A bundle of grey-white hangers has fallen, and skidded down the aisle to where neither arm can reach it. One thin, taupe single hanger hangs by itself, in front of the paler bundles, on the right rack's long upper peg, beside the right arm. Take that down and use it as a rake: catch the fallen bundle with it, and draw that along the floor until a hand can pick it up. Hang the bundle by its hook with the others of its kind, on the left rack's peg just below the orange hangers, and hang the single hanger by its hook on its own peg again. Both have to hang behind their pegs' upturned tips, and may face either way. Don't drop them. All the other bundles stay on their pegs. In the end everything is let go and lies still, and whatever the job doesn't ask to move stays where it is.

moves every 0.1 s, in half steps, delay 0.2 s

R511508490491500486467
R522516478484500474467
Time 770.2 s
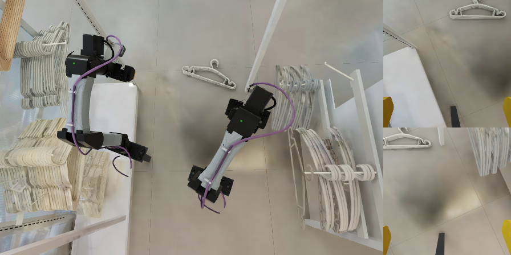C573 R538702325518587545593499464093 L411704375519588543593498463093

R531522468478498461483
R536516464477496453500
R540506463479496446500
R546502463478498444500
R549502464478498442500
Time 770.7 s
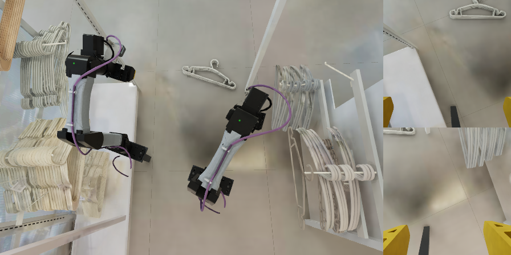C573 R541708320531589533592480467060 L411704375519588543593498463093

R551502465478498442500
R551500465478498442500
R549496466478498442500
R549494466480498441500
R549494466477500440500
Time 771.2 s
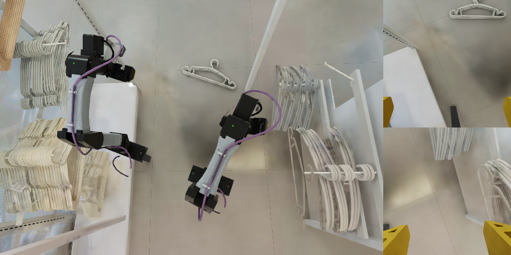C573 R548715313554582519583450476060 L411704375519588543593498463093

R549492466479500440500
R550488468479500440500
R550486468479500440500
R549482470479500440500
R549482470479500440500
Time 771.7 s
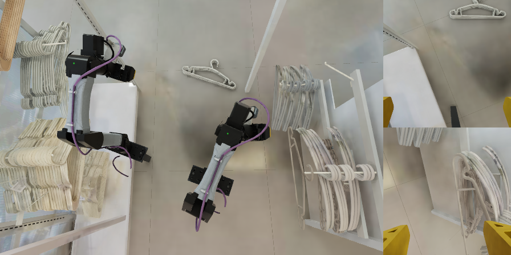C573 R554721306575565509566425490060 L411704375519588543593498463093

R548480468479500440500
R548476468479502440500
R548472468481504439500
R546470469483504440500
R544468468483504440500
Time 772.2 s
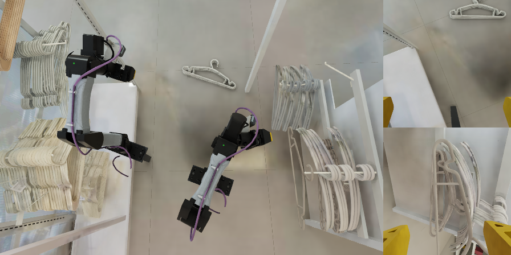C573 R561727300591542505541409509060 L411704375519588543593498463093

R544464468483504440500
R542460468485502438500
R541452471493502450500
R536446481501498461500
R532440493508494470500
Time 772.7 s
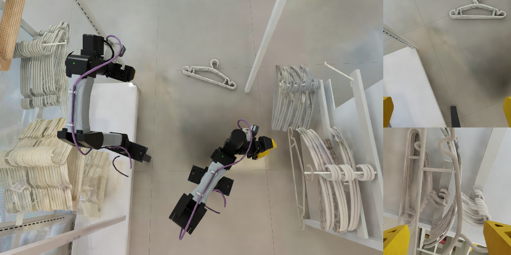C573 R568733291599516498516405526060 L411704375519588543593498463093

R523458500509490476500
R518474502505490483500
R514480504506490487500
R512480504507492489500
R513482500507492489500
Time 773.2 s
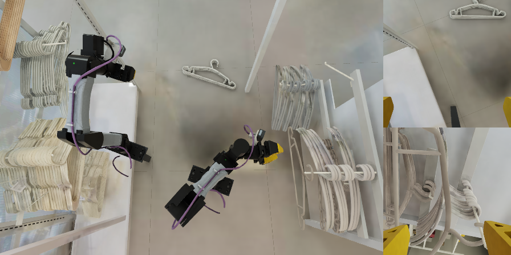C573 R574730288600507498508404526060 L411704375519588543593498463093

R512484498506494492500
R510486499506494492500
R506484506506494492500
R503484508504494492500
R502484506504494492500
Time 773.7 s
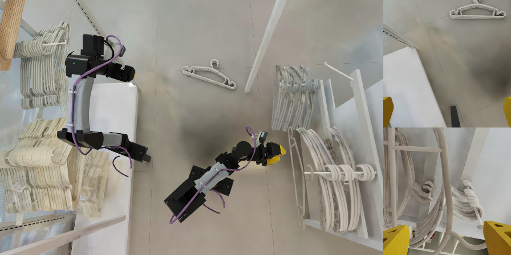C573 R576730287600506498507403525060 L411704375519588543593498463093

R500482506506494492500
R499482504506496492500
R499482504506496492500
R499484504504496494500
R499484504504496494500
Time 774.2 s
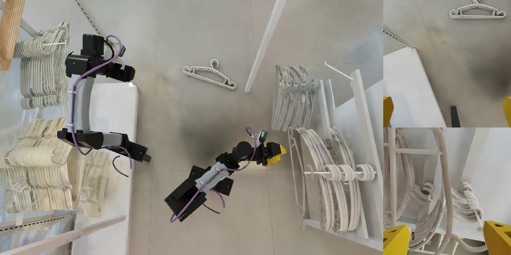C573 R576730287600506499506403525060 L411704375519588543593498463093

R499484504504496494500
R499484504504496494500
R499484504504496494500
R499484504504496494500
R501484502504496494500
R501486502504498494500
R500490500
R501492502
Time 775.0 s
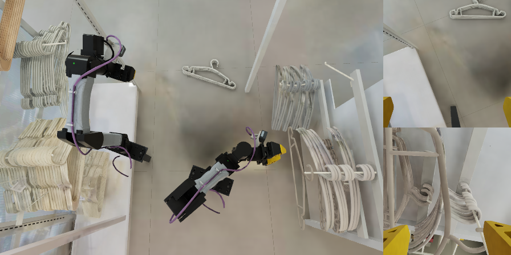C573 R576729287600505501505403524060 L411704375519588543593498463093

R500492500
R500494500
R500494500
R500494500
R500494500
R500494500
R500494500
R500494500
R500496500
hold
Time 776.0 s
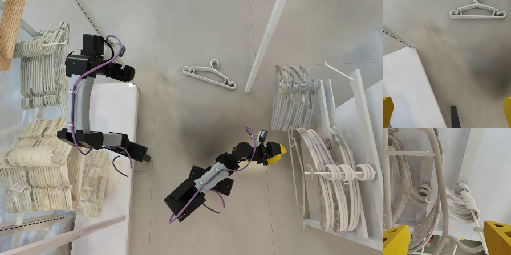C573 R576729288600504501504403524060 L411704375519588543593498463093

hold
hold
hold
hold
R528502495500502500500
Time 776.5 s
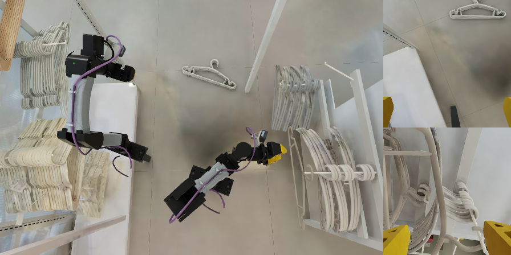C573 R576728288600503501503403523060 L411704375519588543593498463093

R554502490
R550498491
R552486503502498495500
R550460510506496487500
R554454509507498485500
R546460505506498487500
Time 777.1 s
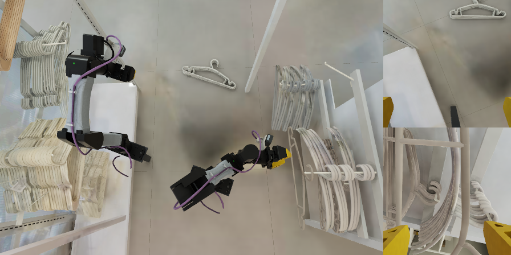C573 R584734284600508498508404526060 L411704375519588543593498463093

R538464506506498487500
R536468506505498490500
R534470507505498490500
R532472506503498490500
R529472505504500492500
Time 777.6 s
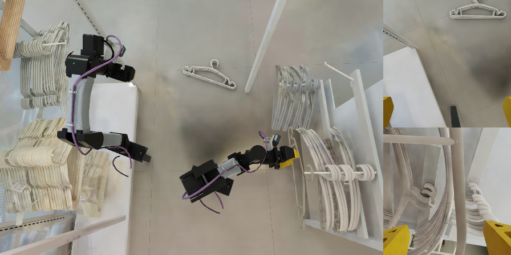C573 R590732283600505497506403524060 L411704375519588543593498463093

R529474505504500492500
R531474504504500492500
R527478503502500493500
R521478505502500495500
R515476507502500495500
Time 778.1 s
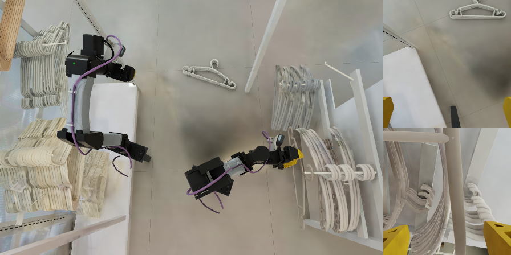C573 R593732283600504497505403524060 L411704375519588543593498463093

R515476505502500495500
R513480506
R513480506
R513480506
R513480506
R513480506
R513480506
R513480506
R510486505
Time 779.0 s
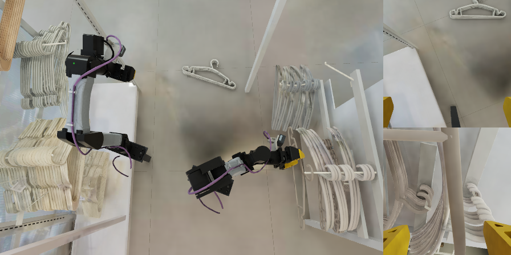C573 R594731283600503497504403524060 L411704375519588543593498463093

R505496502
R503504501
R503506501
R503506501
R503506501
R503506501
R503506501
R503504501
hold
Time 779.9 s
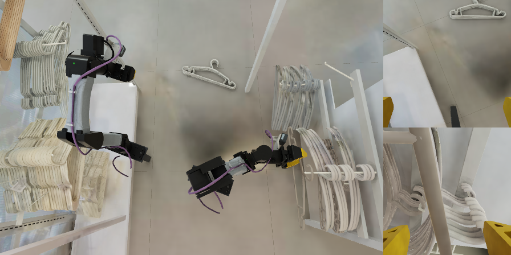C573 R595729284600502497502403523060 L411704375519588543593498463093

R500500500500500500460
R500500500500500500460
R500500500500500500461
R500500500500500500479
R501500502500500500495
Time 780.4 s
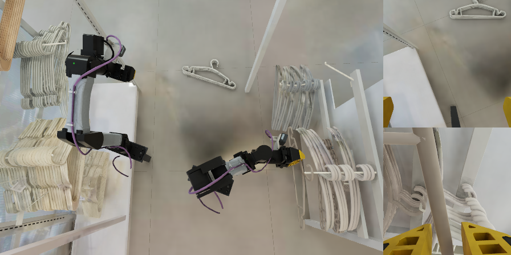C573 R595729284600502497502403523006 L411704375519588543593498463093

hold
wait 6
R499480498
R499460498
R472456499
R442460499
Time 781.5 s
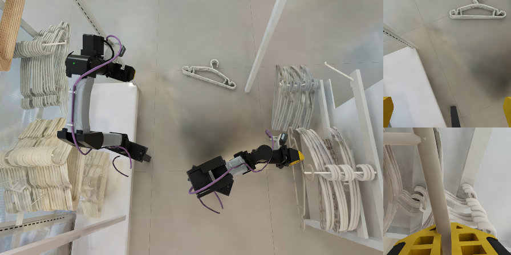C573 R596728284600502497503403523003 L411704375519588543593498463093

R419486505501500502498
R408518509499500509498
R432548498493504517498
R444552511495500517498
R448550527500498517498
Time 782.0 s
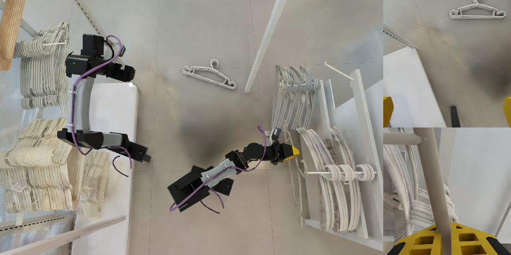C573 R583716288600495504494402519003 L411704375519588543593498463093

R438550547503492516498
R452540527504496511498
R455540518507496513498
R454542525507492514498
R447540536510486516498
